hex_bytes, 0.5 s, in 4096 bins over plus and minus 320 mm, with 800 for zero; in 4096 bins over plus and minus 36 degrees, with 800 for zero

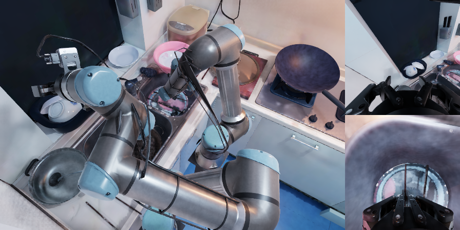R 10 1185 940, -6 100 2, -39 -1 -92, 6. L -328 502 439, -63 59 51, 77 36 53, 88. Camera 1315, 0 83 56, 100 0 0

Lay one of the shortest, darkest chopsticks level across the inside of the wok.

93A7B1608800800800FFF800800800800800800000
